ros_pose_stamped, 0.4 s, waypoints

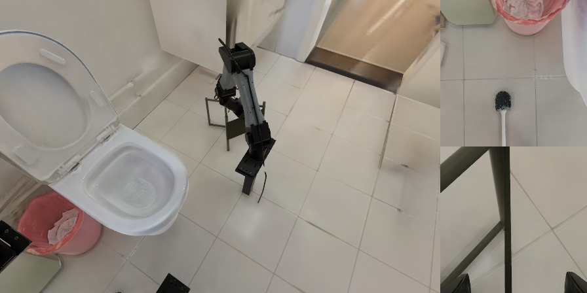R 176 -599 246, -48 -51 -71, -83 53 18, 52. L 273 355 681, 46 1 -89, -1 -100 -2, 98. Camera -123 174 1166, 29 -47 -84, -85 -52 0
right_pose: {position: {x: 0.1760, y: -0.5989, z: 0.2461}, orientation: {x: 0.475, y: -0.794, z: 0.103, w: 0.366}}
right_gripper: {position: 0.0516}
left_pose: {position: {x: 0.2732, y: 0.3551, z: 0.6810}, orientation: {x: -0.972, y: 0.008, z: -0.234, w: 0.008}}
left_gripper: {position: 0.0982}

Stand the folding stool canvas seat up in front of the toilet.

right_pose: {position: {x: 0.1594, y: -0.6222, z: 0.2181}, orientation: {x: 0.472, y: -0.793, z: 0.113, w: 0.369}}
right_gripper: {position: 0.0521}
left_pose: {position: {x: 0.2731, y: 0.3550, z: 0.6811}, orientation: {x: -0.972, y: 0.008, z: -0.234, w: 0.008}}
